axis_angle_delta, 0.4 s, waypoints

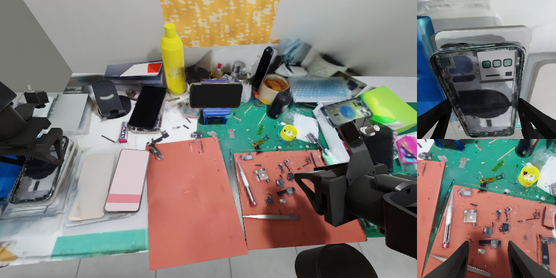R 465 -220 117, 59 15 -79, 24 -97 -1, 41. L 537 310 62, -17 1 -98, -2 -100 0, 71. Camera 364 -4 422, 52 -9 -85, -6 -100 7

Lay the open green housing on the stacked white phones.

right position: 0.0 0.0 0.0; rotation: 0.75 0.62 0.23 0.1; gripper: 4.2
left position: 0.3 0.1 0.1; rotation: 0.13 -0.31 0.94 0.1; gripper: 6.4
